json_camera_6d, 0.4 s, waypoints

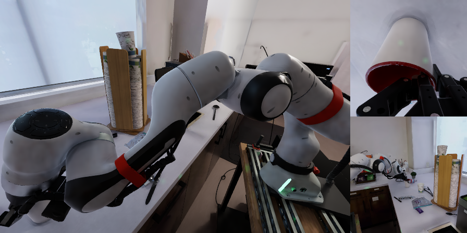R -404 246 385, -55 70 45, -1 54 -84, 13. Camera 520, 8 -88 -47
{"arm": {"position": [-0.404, 0.246, 0.385], "rotation": [0.833, 0.468, 0.296, -0.006, 0.542, -0.841], "gripper": 0.013}}

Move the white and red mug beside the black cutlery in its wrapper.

{"arm": {"position": [-0.362, 0.178, 0.384], "rotation": [0.834, 0.464, 0.300, -0.004, 0.548, -0.836], "gripper": 0.000}}
